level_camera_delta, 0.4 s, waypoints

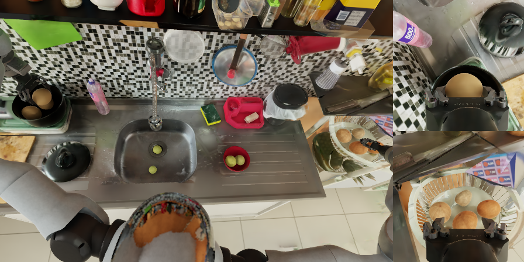R 876 814 445, 31 72 62, 90 -1 -44, 80. L -563 828 588, 8 100 4, -44 7 -89, 76. Camera 1113, 10 87 49, 99 -11 0

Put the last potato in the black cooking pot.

R500500500500500500501 L490565503501500501458
